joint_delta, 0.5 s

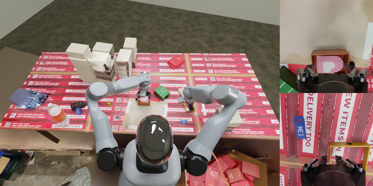R joints -110 -62 44 97 46 -21 -43, 467 -352 24, 4 -26 -97, 99 14 0, 23. L joints 129 72 -89 -81 1 -34 59, 549 39 75, 12 -1 -99, 9 100 0, 80. Camera -154 36 1192, 56 3 -83, 3 -100 -2

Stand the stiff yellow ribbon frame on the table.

R490503499495498501506496 L500498499499502501500499
